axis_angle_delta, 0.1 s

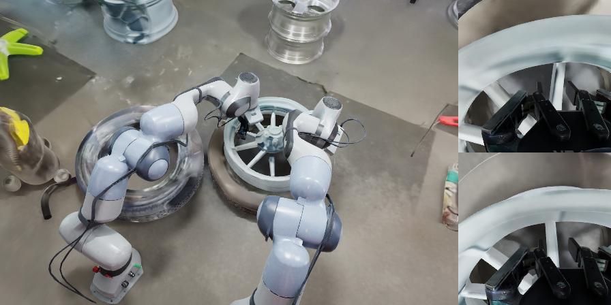R 701 -207 182, -2 9 -100, -100 4 2, 44. L 694 62 179, -1 -1 -100, 100 8 -2, 43. Camera -90 -215 1337, 48 22 -85, 42 -91 0

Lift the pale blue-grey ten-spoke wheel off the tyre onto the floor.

right position: 0.3 0.1 -0.5; rotation: 0.37 -0.93 -0.09 1.4; gripper: 0.4
left position: 0.1 0.5 -0.3; rotation: 0.21 -0.33 0.92 2.2; gripper: 0.3
